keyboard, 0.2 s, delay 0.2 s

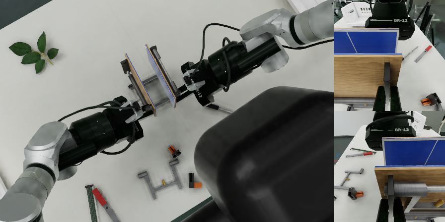R 33 1027 203, -79 44 -42, -47 -1 89, 5. L -55 1027 160, 79 44 43, 47 0 -88, 5. Camera 1167, 0 99 16, 100 0 0

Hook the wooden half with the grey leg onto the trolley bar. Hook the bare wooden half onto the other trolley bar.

R> f1 x5 L> f1 x5
